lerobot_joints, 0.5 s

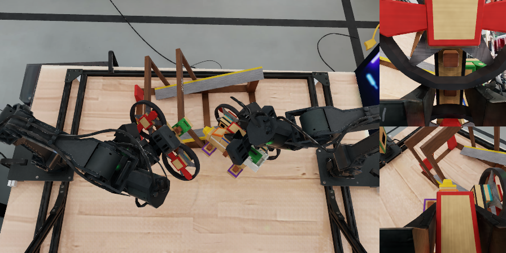R joints 8 79 72 -43 25 43, 27 -88 261, 35 63 -69, 75 -63 -21, 31. L joints -23 96 95 -68 -57 -133, -10 79 310, 70 -51 -50, 15 -59 80, 31. Camera -289 24 1029, 40 0 -92, 2 -100 1
{"right_j1.pos": 7.7, "right_j2.pos": 79.2, "right_j3.pos": 72.5, "right_j4.pos": -42.7, "right_j5.pos": 25.4, "right_j6.pos": 42.6, "right_grip.pos": 39, "left_j1.pos": -23.4, "left_j2.pos": 96.0, "left_j3.pos": 94.9, "left_j4.pos": -68.0, "left_j5.pos": -57.1, "left_j6.pos": -132.9, "left_grip.pos": 39}

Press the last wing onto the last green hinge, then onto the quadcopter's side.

{"right_j1.pos": 7.7, "right_j2.pos": 79.2, "right_j3.pos": 72.5, "right_j4.pos": -42.7, "right_j5.pos": 25.4, "right_j6.pos": 42.6, "right_grip.pos": 15, "left_j1.pos": -27.2, "left_j2.pos": 104.5, "left_j3.pos": 95.8, "left_j4.pos": -52.6, "left_j5.pos": -67.9, "left_j6.pos": -139.6, "left_grip.pos": 15}
